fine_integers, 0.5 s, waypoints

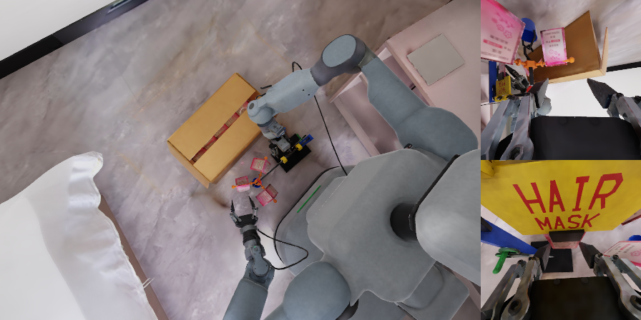R 239 -94 164, -67 5 -74, 13 99 -5, 58. L 265 201 257, 72 -48 -50, 60 79 11, 73. Camera 289 177 1285, 9 -10 -99, -75 -66 0
23907,-9408,16355,-1740,-23976,-40,5817,26495,20111,25737,7309,19736,-2795,7283

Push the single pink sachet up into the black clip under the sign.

23980,-9460,16419,-1754,-23974,-54,1786,26482,20108,25743,7310,19734,-2797,7430
